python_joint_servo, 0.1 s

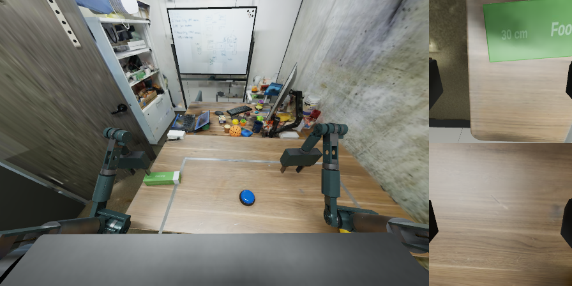R joints -70 73 99 -111 16 134 -4, 472 -417 141, -2 -1 -100, 1 -100 1, 80. L joints -109 -87 103 -114 -9 133 -17, 470 418 132, -2 1 -100, -2 -100 -1, 80. Torso joints 224. Base. Camera 106 0 721, 71 0 -70, 0 -100 -1
right.servo_j([-1.217, 1.281, 1.732, -1.940, 0.273, 2.345, -0.075])
right.gripper.move(0.080)
left.servo_j([-1.894, -1.522, 1.805, -1.991, -0.160, 2.316, -0.292])
left.gripper.move(0.080)
torso.move(0.224)
base.move(0.000, 0.000, 0.000)

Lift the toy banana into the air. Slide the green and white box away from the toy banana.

base.move(0.010, 0.004, 0.002)
